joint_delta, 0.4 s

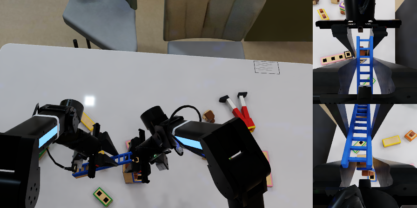R joints 32 123 71 -24 -36 124, 300 59 153, -17 64 -75, 98 4 -19, 33. L joints -7 113 66 -48 45 -98, 302 90 208, -16 -65 -74, -98 -1 21, 31. Camera 6 -11 1023, 50 -2 -86, -4 -100 1

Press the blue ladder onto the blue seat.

R502491497514486501468 L478469472542457436469
